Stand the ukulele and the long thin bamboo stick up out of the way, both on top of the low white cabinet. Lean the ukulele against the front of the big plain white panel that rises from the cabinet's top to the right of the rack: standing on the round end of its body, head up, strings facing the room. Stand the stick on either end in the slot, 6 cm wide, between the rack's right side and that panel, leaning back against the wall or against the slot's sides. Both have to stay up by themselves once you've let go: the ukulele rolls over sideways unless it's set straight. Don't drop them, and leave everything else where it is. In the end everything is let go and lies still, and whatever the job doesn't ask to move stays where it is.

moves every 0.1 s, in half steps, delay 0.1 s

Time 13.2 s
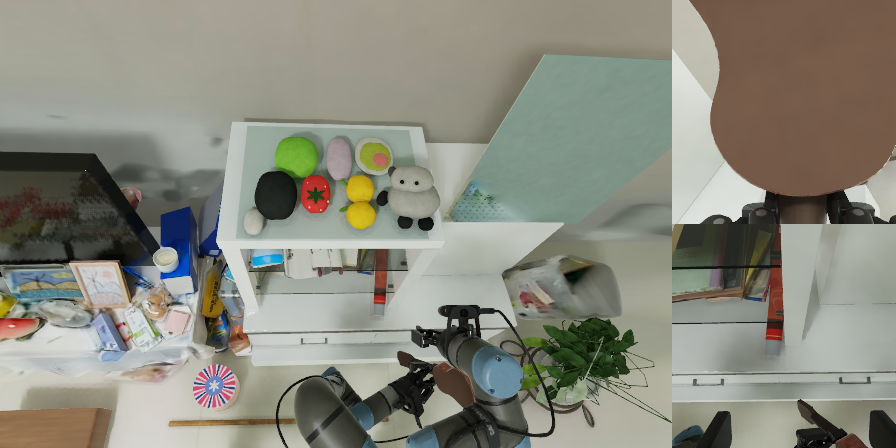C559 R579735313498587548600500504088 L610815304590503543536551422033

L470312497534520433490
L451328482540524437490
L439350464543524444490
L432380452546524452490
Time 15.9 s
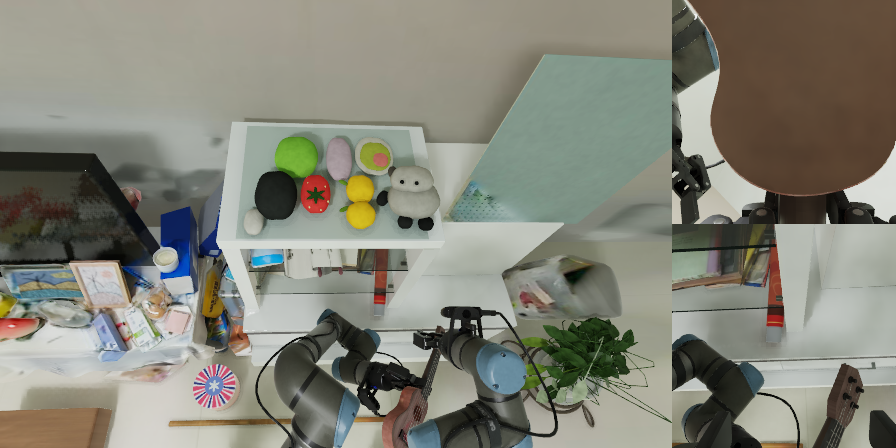C559 R582743309494592539600506501088 L582769283567431473553570452033

R532594435458516538500
R528588430458522546500
R522576430463526555500
R518560437469532559500
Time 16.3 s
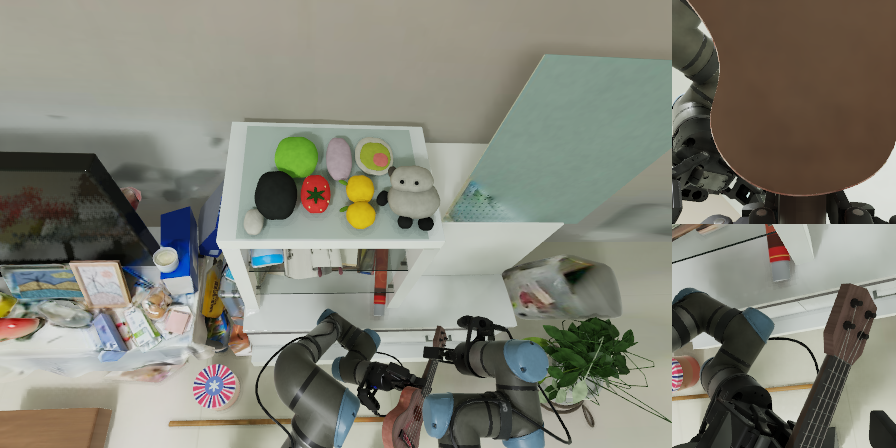C559 R587759297471594516594531484088 L582769283567431473553570452033

R517542449478536562500
R517526463485538561500
R518512474493536556500
R519502486498534548500
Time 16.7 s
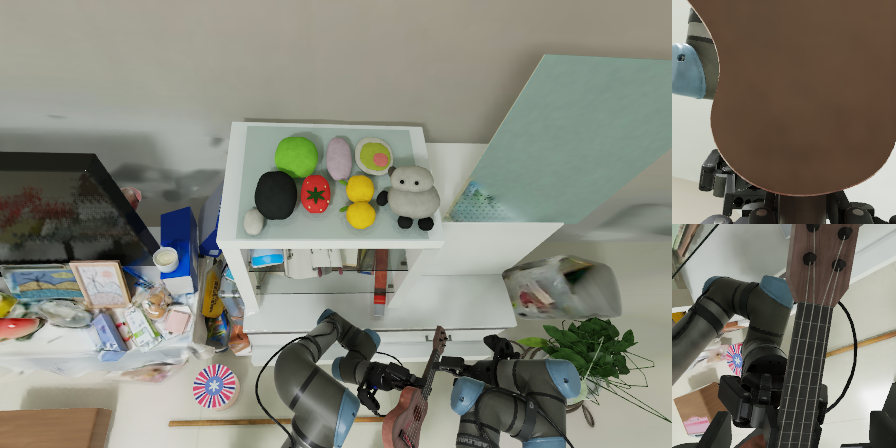C559 R590764289441579517569560460088 L582769283567431473553570452033

R519498492501528536500
R514498497500518522500
R508500499499508510500
hold
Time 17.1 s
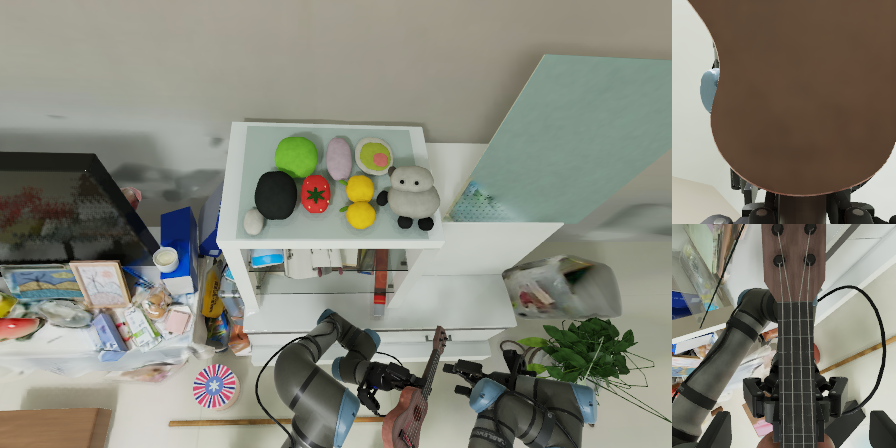C559 R593764288431568525552571452088 L582769283567431473553570452033

hold
hold
hold
R492506503500498498480
R484514505500498496480
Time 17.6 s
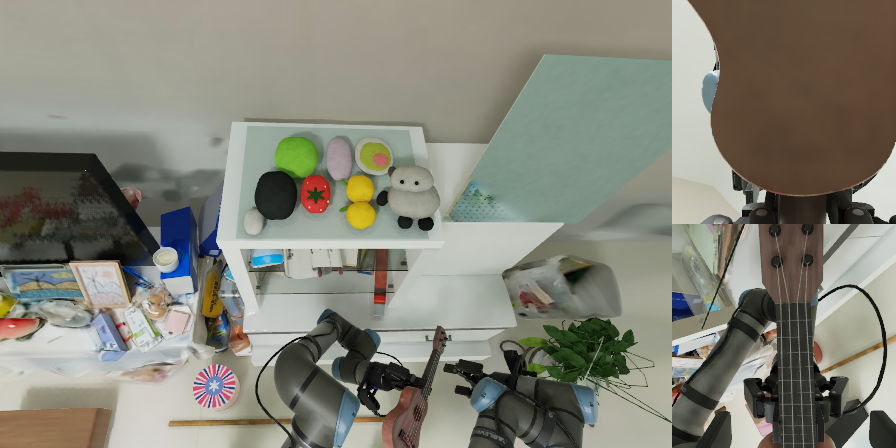C559 R593764288431568525552571452086 L582769283567431473553570452033

R477520506500498496481
R482520504500498496500
R486514505
R488514503500498498479
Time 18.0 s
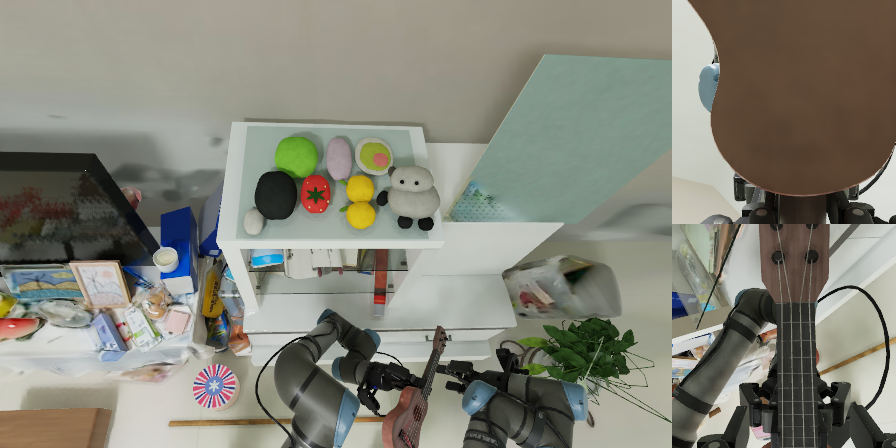C559 R590767289432569525554570453068 L582769283567431473553570452033

R488512503500500498479
R486514503500500498481
R488512503
R488512503
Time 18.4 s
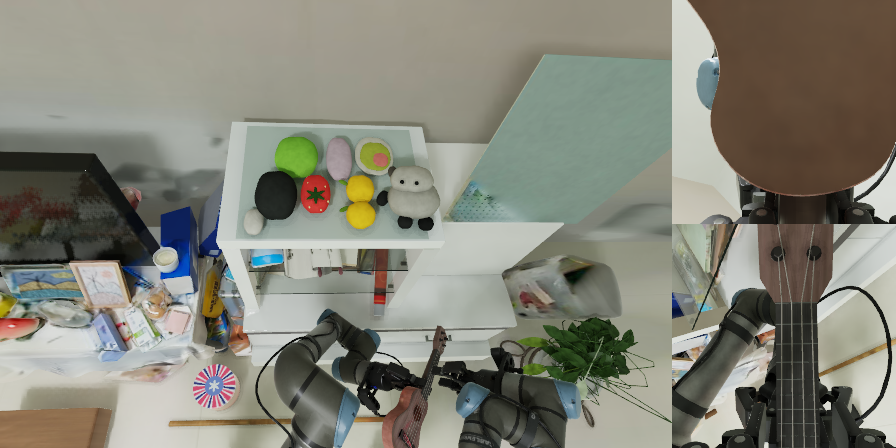C559 R587770290433570525555569453047 L582769283567431473553570452033

R490510503
R490508503
R492508501
R492508501
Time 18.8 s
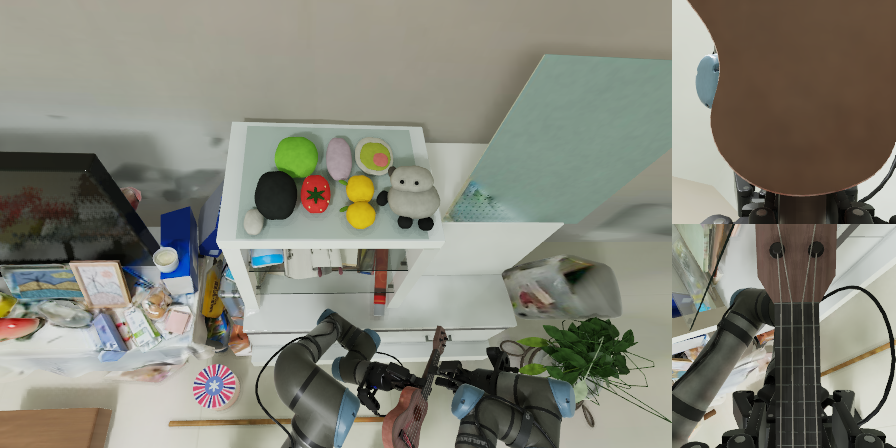C559 R586771291433570525555569453047 L582769283567431473553570452033

R492508501
R494506501
R494504501
R494504501
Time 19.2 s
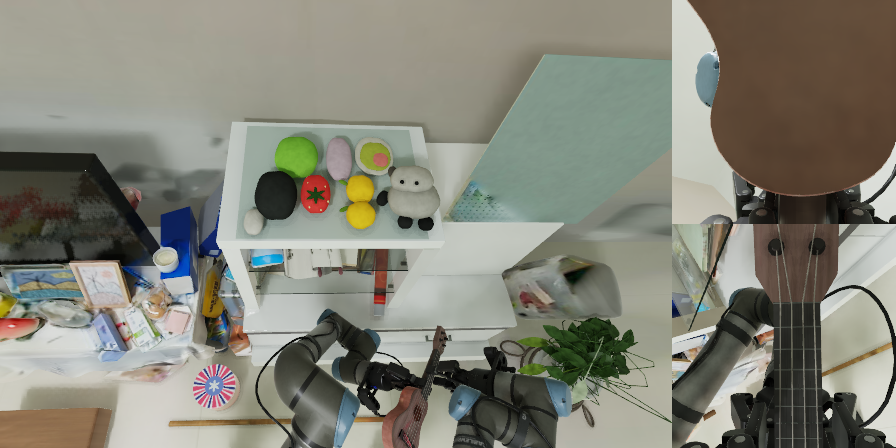C559 R585772291433570525555569453047 L582769283567431473553570452033

R494504501
R496506500
R496504500
R494504499
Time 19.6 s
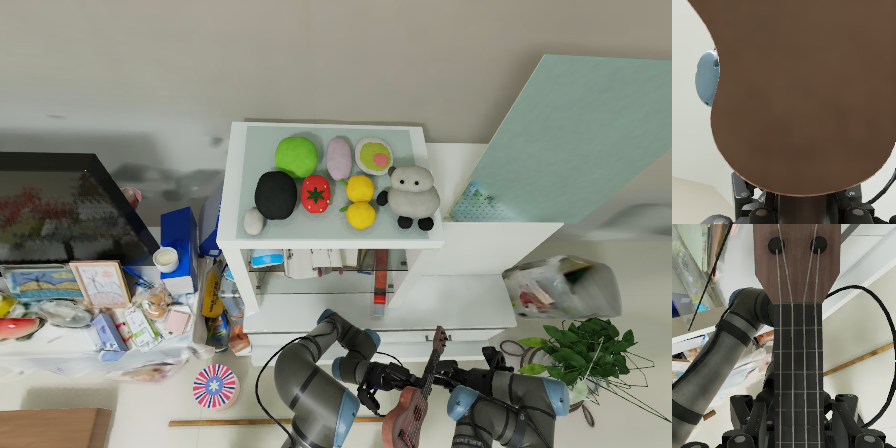C559 R584773291433570525555569453047 L582769283567431473553570452033

R494504501
R494504501
R496504502
R496506500
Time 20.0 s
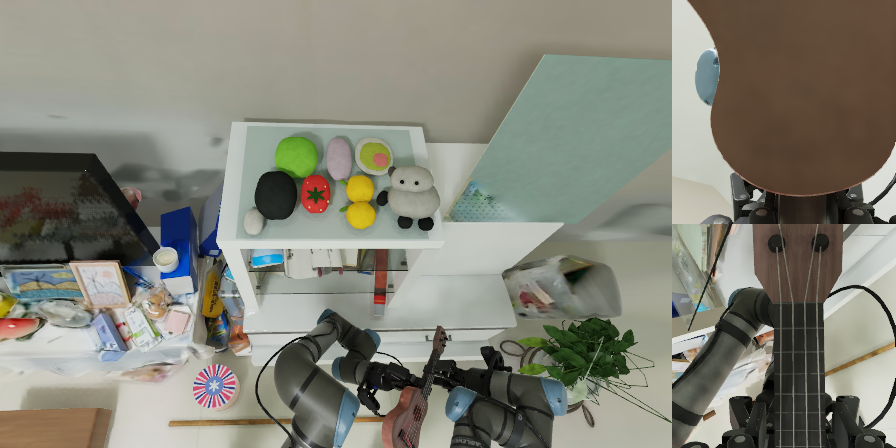C559 R583774292433570525555569453047 L582769283567431473553570452033

R496506500
R494504499
R496502502500500500460
R498500500500500498460
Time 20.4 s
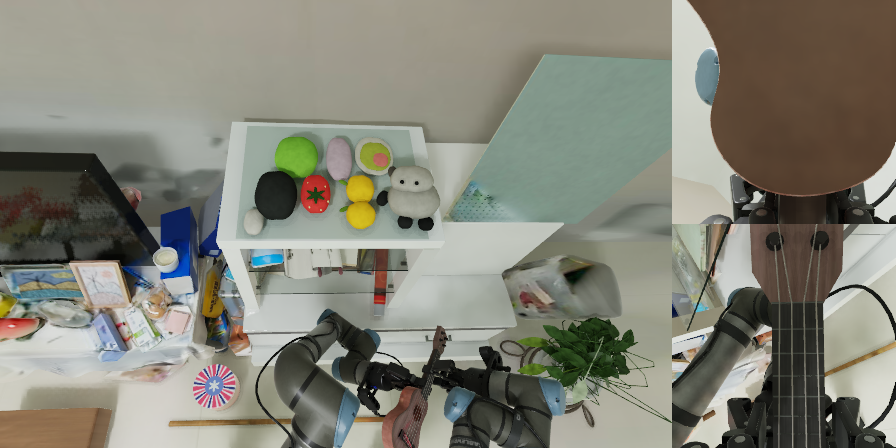C559 R583774292433570525555569453044 L582769283567431473553570452033

R498502500500500500460
R498502498500498500468
R498502500500498500468
R498500498500500500468
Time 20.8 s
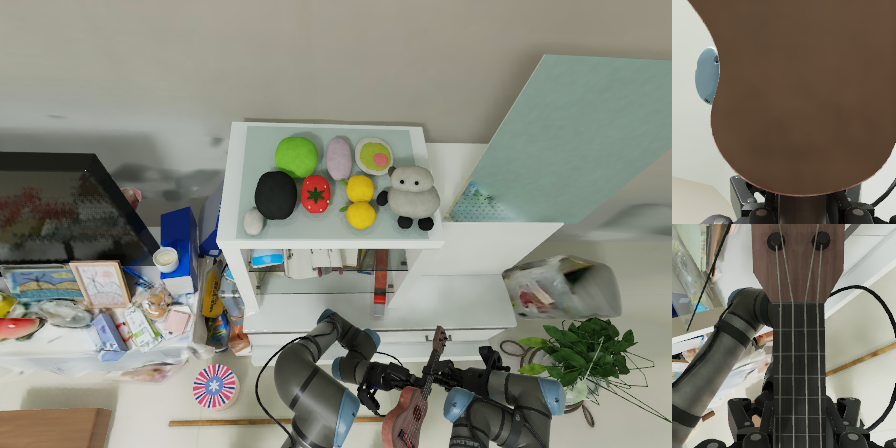C559 R583774292433570525555569453033 L582769283567431473553570453033

R500500500
hold
hold
hold
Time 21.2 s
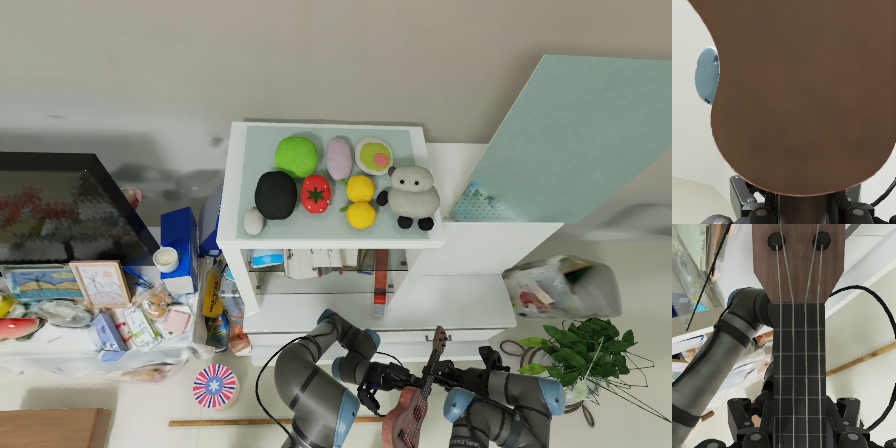C559 R583774292433570525555569453033 L582769283567431473553570452033

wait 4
L500500500500500500540
L500500500500500500540
L500500500500500500540
L500500500500500500533
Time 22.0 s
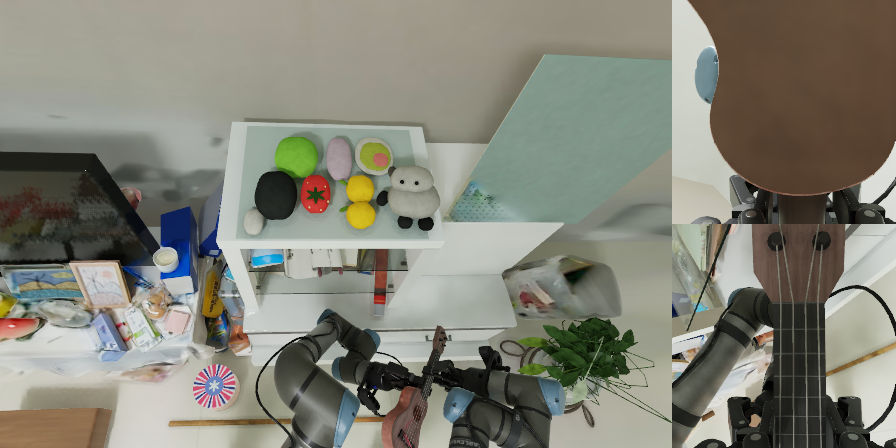C559 R583774292433570525555569453033 L582769283567431474553570452056

L500500500500500500519
L500500500500500500507
hold
hold
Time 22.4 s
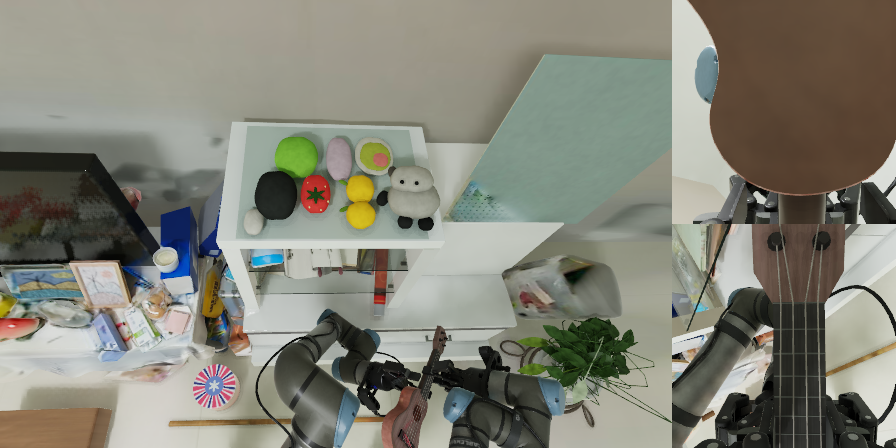C559 R583774292433570525555569453033 L582769283567431474553570452075

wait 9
L498500502498498502500
L498500504492494503500
L495502508485486507500
L491504513477478510500
L489512515472472516500
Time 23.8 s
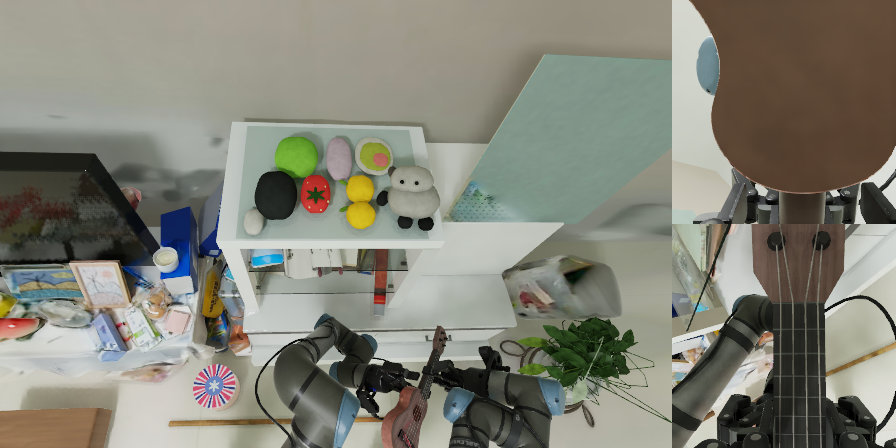C559 R583774292433570525555569453033 L581770284572432484554568451075

L486524519470466523500
L482540518469462529500
L476558516469458537500
L469574509470460543500
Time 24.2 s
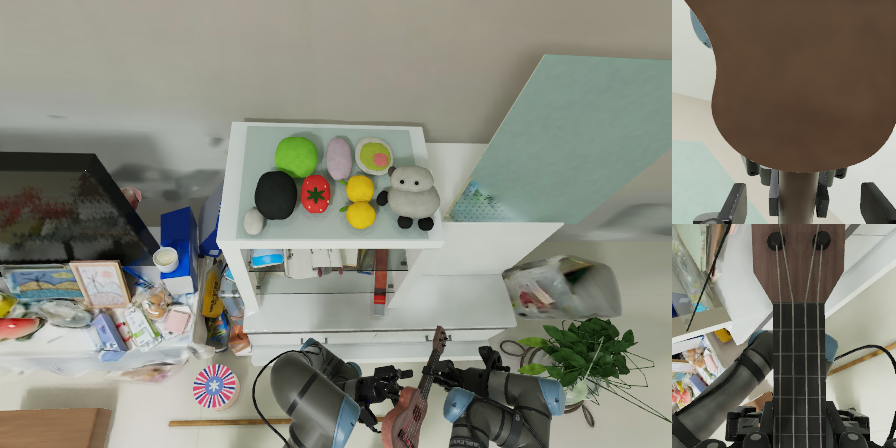C559 R583774292433570525555569453033 L578777287583446515554568450075

L462586501471462552500
L453594492475466554500
L447598481479470554500
L444592473485478553500
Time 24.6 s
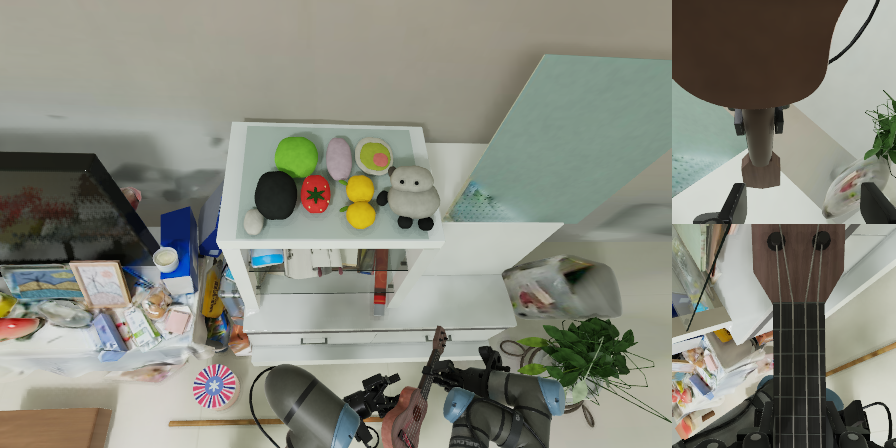C559 R583774292433570525555569453033 L570794287589480541541575448075

L447580469488484547500
L456560472491490537500
L471538483494492522500
L487516493497496510500
